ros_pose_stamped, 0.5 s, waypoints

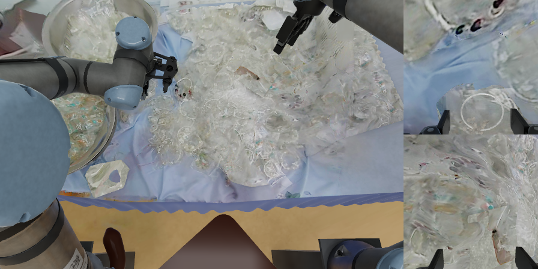R 576 -221 184, -27 26 -93, -67 64 38, 81. L 561 190 30, 23 10 -97, -96 20 -20, 70. Camera 65 17 766, 39 -1 -92, -1 -100 1
right_pose: {position: {x: 0.5761, y: -0.2212, z: 0.1838}, orientation: {x: 0.384, y: -0.903, z: -0.176, w: 0.074}}
right_gripper: {position: 0.0815}
left_pose: {position: {x: 0.5613, y: 0.1897, z: 0.0298}, orientation: {x: -0.632, y: 0.765, z: -0.033, w: 0.121}}
left_gripper: {position: 0.0695}

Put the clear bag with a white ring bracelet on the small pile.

right_pose: {position: {x: 0.5762, y: -0.2214, z: 0.1838}, orientation: {x: 0.385, y: -0.903, z: -0.176, w: 0.074}}
right_gripper: {position: 0.0819}
left_pose: {position: {x: 0.5603, y: 0.1897, z: 0.0229}, orientation: {x: -0.632, y: 0.765, z: -0.032, w: 0.120}}
left_gripper: {position: 0.0688}
